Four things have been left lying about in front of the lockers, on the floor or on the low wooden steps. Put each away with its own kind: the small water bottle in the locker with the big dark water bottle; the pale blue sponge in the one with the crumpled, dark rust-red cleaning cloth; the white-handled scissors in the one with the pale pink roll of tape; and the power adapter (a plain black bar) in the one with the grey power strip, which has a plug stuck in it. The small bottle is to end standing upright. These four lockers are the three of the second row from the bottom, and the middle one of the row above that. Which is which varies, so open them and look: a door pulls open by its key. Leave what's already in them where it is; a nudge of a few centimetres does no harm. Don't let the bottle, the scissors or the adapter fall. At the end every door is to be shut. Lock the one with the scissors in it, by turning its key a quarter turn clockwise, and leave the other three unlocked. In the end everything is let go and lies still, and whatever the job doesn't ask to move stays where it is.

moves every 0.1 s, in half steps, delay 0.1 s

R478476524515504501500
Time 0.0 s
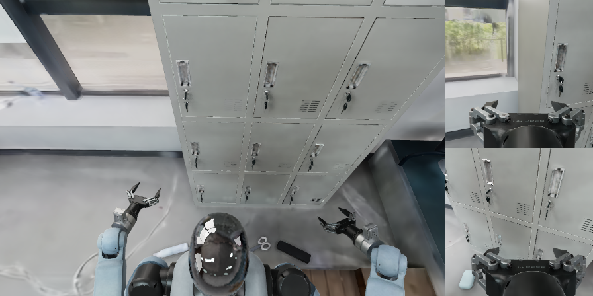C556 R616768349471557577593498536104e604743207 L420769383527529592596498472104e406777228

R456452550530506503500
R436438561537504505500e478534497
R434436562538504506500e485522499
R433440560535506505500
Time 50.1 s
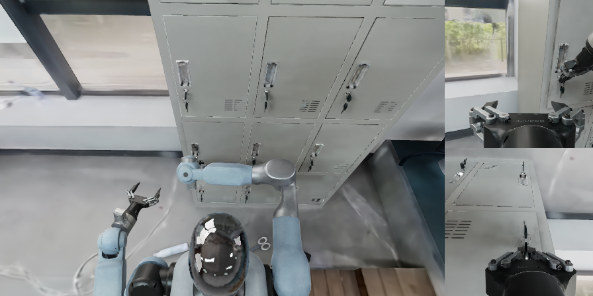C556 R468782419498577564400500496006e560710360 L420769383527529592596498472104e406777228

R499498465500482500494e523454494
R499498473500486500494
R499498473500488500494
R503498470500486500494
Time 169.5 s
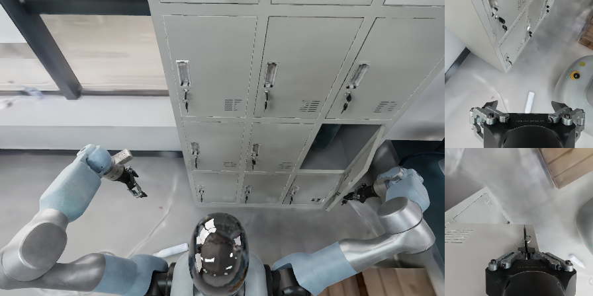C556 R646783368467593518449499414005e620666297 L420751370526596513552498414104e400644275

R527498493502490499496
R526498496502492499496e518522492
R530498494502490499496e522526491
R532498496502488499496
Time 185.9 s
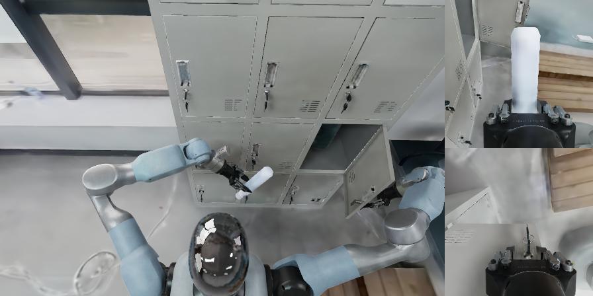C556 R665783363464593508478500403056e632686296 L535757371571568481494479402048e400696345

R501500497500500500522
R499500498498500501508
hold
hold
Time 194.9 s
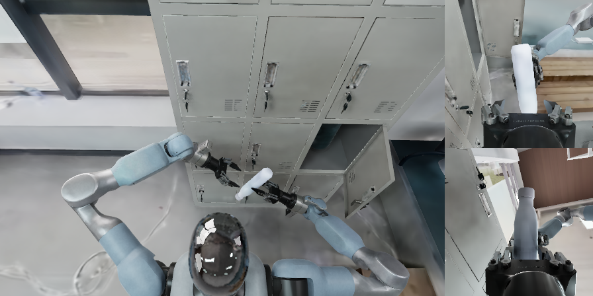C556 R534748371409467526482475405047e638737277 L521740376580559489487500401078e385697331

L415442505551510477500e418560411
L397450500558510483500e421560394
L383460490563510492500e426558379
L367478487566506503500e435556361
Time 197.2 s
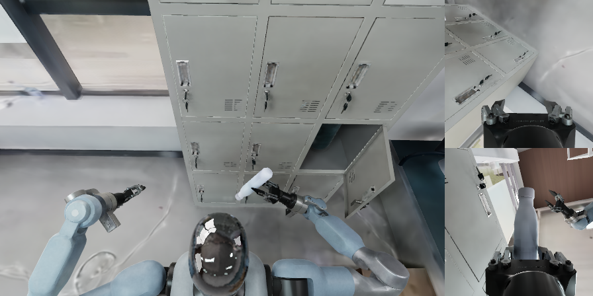C556 R534747371410466527481474405047e637739277 L418745359520580557420547463078e368715239

R510474556475512525490e489542497
R518468574464514537490e480562492
R534470584454514547490e473578483
R552480588446512554490e465588471
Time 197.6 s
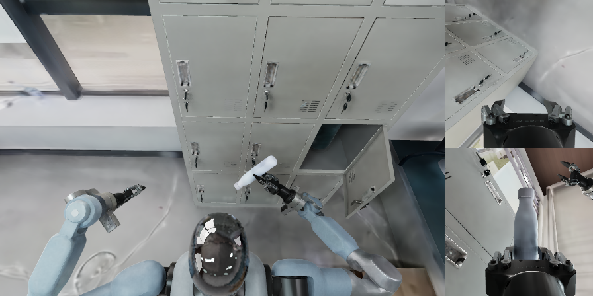C556 R539741387424454546483446418047e633749275 L418745359520580557420547462078e368715239

R573496579444510559490e456592458
R588510563443508563490e447590442
R602524540448504566490e441584429
R609530512456500565490e435574418
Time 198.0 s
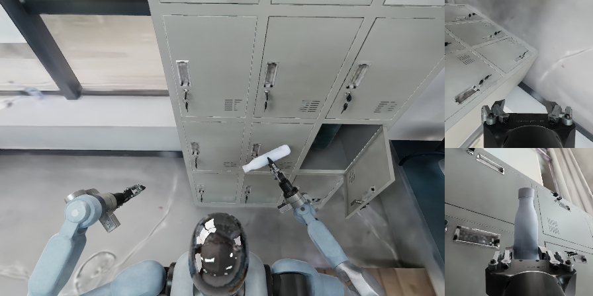C556 R557742403450450571513415449047e623767265 L418745359520580557420547462078e368715239

R613534490463496561490e431562413
R612530469472496556490e433548411
R605524455482498546490e438532415
R586518448489500535490e446520427
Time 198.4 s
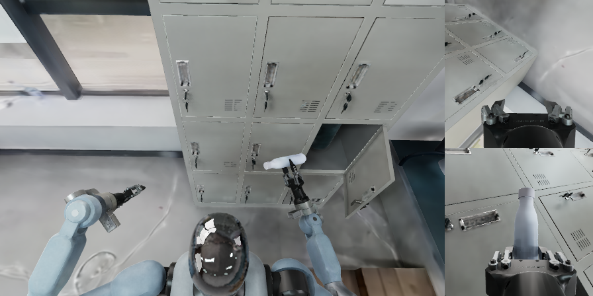C556 R581749399469450581549419468047e611777249 L418745359520580557420547462078e368715239

R565510453494500525490e458510444
R536502467498500513490e476504466
R510498484e491500486
R496496493
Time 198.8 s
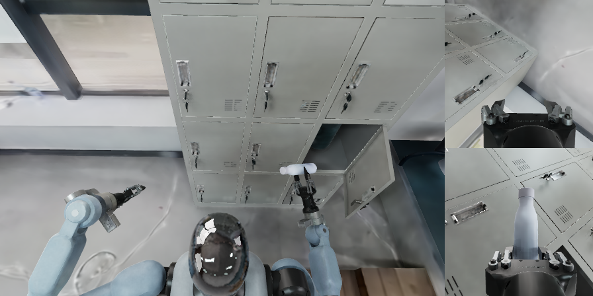C556 R591751393476449583558424470047e604780241 L418745359520580557420547462078e368715239

R492496496
R494496496
R494496496
R495496497
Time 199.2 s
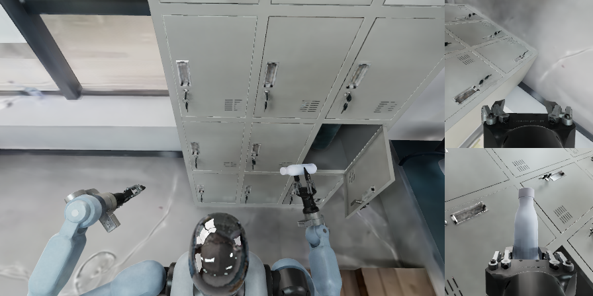C556 R590750392476449583558424470047e604780240 L418745359520580557420547462078e368715239

R497498499
hold
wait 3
R518504511499504503490e496506508
R568512541494514508490e485524526
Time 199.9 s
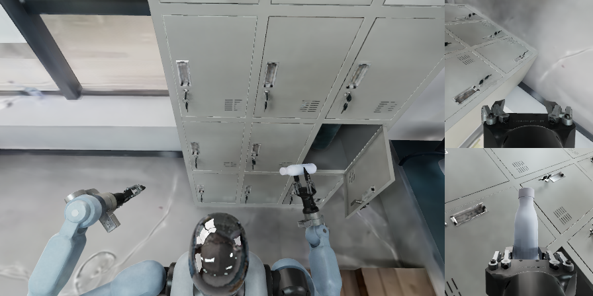C556 R591750393476449583558424470047e603782243 L418745359520580557420547462078e368715239

R635524576489528516490e467548553
R690538597484538528490e451564581
R716558606481540544490e439570609
R708580608480532561490e431564630
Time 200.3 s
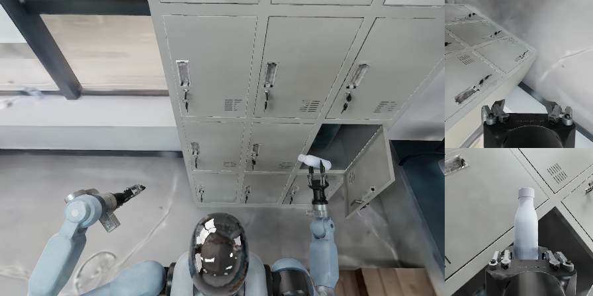C556 R624759411506458591565433465047e595790256 L418745359520580557420547462078e368715239

R672598607482520573490e428552646
R614606610486506580490e426534651
R552596611495494580490e430516645
R499572606500486571490e439502628
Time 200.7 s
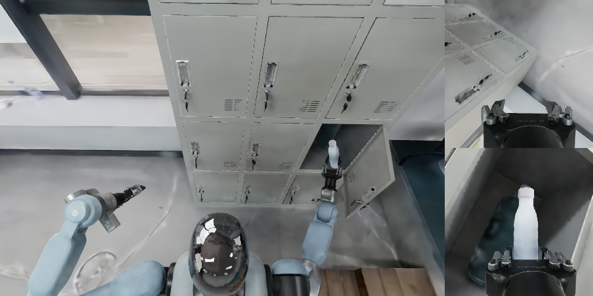C556 R649781433529479593590473466047e581798282 L418745359520580557420547462078e368715239

R473546589504484558490e451494600
R473520557505488534490e470492563
R487504525502496514490e488496527
R498498507
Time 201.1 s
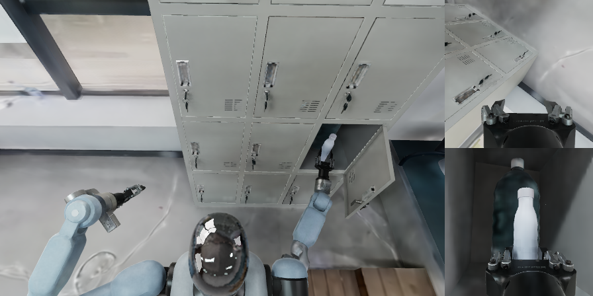C556 R645788445526485595596499473047e574798297 L418745359520580557420547462078e368715239

R497496503
R495494504
R495494504
R495494504
R495496504
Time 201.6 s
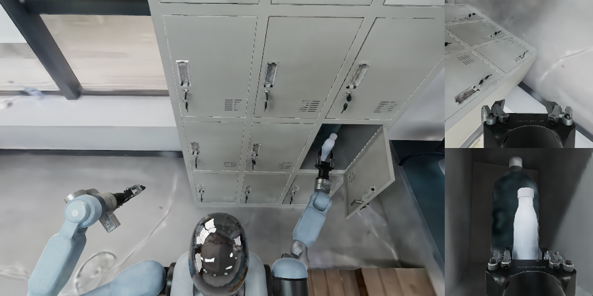C556 R645788445527485595596500473047e574798298 L418745359520580557420547462078e368715239

R496498501
hold
hold
hold
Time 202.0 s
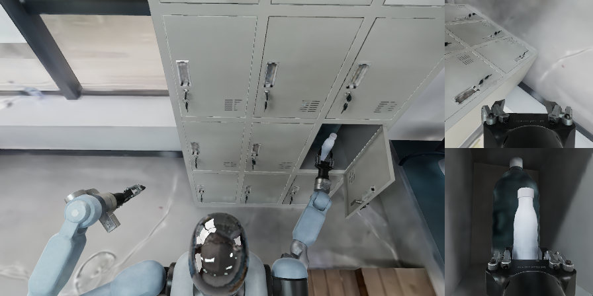C556 R645787445526484595596500473047e574798298 L418745359520580557420547462078e368715239

R500502500
R500506500
R500510500
R500512500e520498489
R500512500e523498486
R502516499
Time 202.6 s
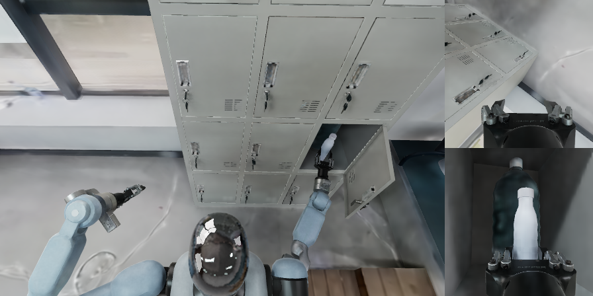C556 R645788445526484595596500473047e575798297 L418745359520580557420547462078e368715239

R502516499
R504516499
R504516499
R504520499e518498490
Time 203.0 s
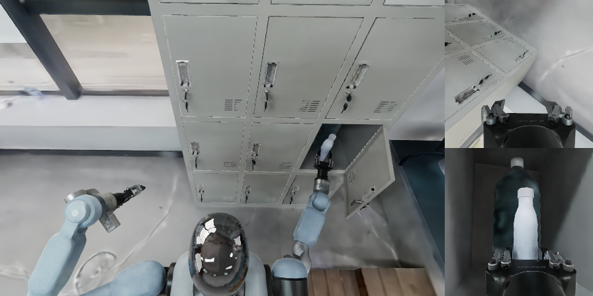C556 R644789445526483595596500473047e577798296 L418745359520580557420547462078e368715239

R504524499e522496489
R501524497
R501528497
R501532497
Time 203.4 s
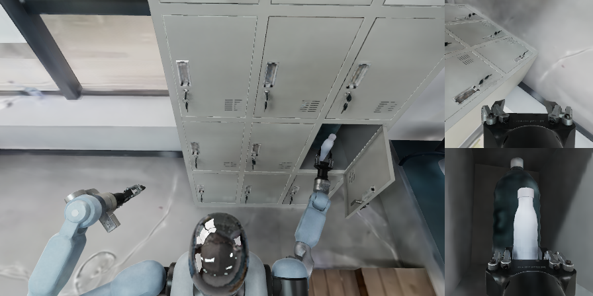C556 R644789445526482595596500473047e579797295 L418745359520580557420547462078e368715239

R501532497
R500500500500500500490
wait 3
R500504500
R500506500
R500508500
R500510500
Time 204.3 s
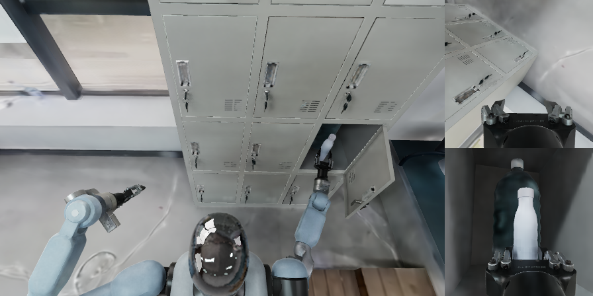C556 R644789445526481595596499473047e579797295 L418745359520580557420547462078e368715239

R500512500
R500514500e515498493
R500500500
R500500500500500500490
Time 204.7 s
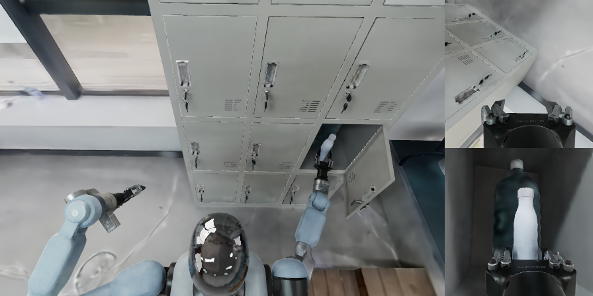C556 R644789446526481595596500474047e580797295 L418745359520580557420547462078e368715239

hold
hold
hold
hold
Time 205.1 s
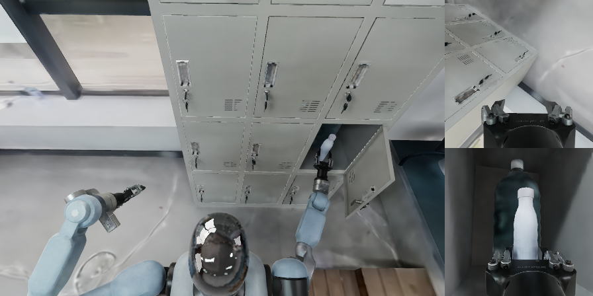C556 R644789445526481595596500473047e580797294 L418745359520580557420547462078e368715239

R502500499500500500533
R502500499500500500533
R502502499500500500530
R500504500500500500512
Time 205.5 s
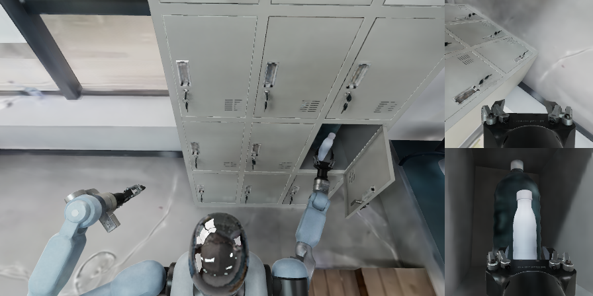C556 R644788446526480594596500473077e580797295 L418745359520580557420547462078e368715239

R500504500
R500504500
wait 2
R489476461
R479448423
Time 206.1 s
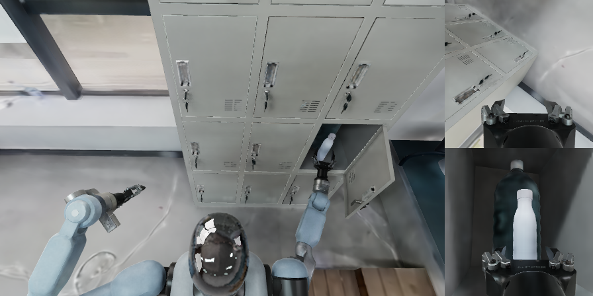C556 R644788443526481595596501474080e580798292 L418745359520580557420547462078e368715239

R484452440
R491474480
R497496499
hold
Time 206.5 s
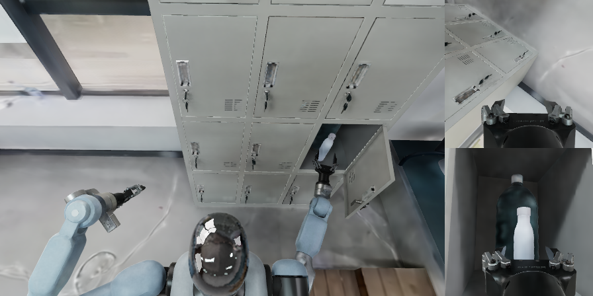C556 R642782436526480595596500474080e579800284 L418745359520580557420547462078e368715239

hold
R501518489497502499500e503500484
R503558459493506492500e518500448
R505610418488508483500e539492401
R502654379483508480500e553478367
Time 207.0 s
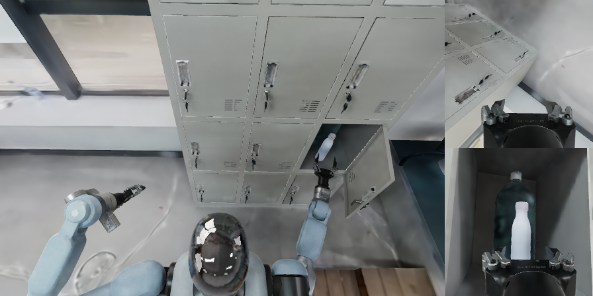C556 R643791428529481594595494469080e583798274 L418745359520580557420547462078e368715239

R495678346481506481500e560460352
R492676324480502483500e560444356
R494654321479500488500e555436372
R495618344483500493500e544440403
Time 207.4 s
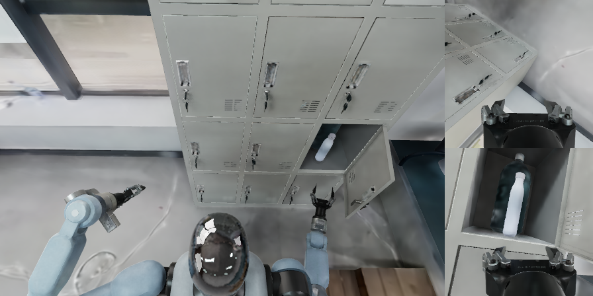C556 R643822394531488594592479467080e593791249 L418745359520580557420547462078e368715239

R495570396490500495500e527458443
R496530457e511482477
R497506492
hold
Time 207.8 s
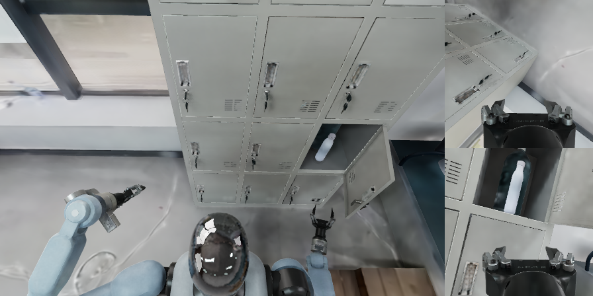C556 R642831381531492595592476468080e598784240 L418745359520580557420547462078e368715239

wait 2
R504502501497500497500e508494499
R518514496488498489500e523484501
R537530490477496476500e543470503
R561540480468498460500e561454507
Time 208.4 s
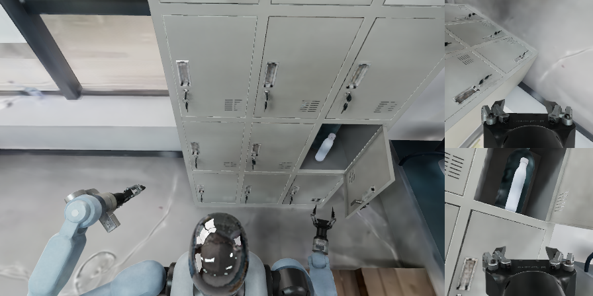C556 R646834381529497596590466472080e603780240 L418745359520580557420547462078e368715239

R585542472462496447500e578438512
R606530465457494434500e587420520
R632506461455494420500e593404526
R642472464457490409500e592390537
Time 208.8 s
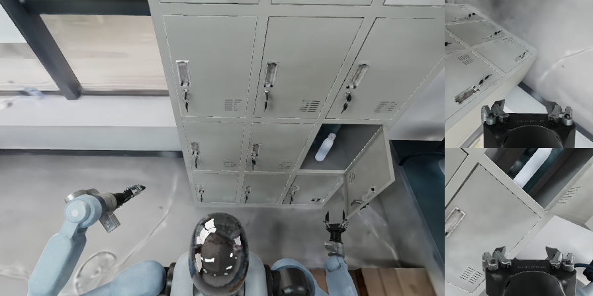C556 R666838375528512595563423491080e619765245 L418745359520580557420547462078e368715239

R646432475462482399500e588378549
R633398490466474391500e577370561
R610368508471464387500e566364571
R572350527476454388500e550362580
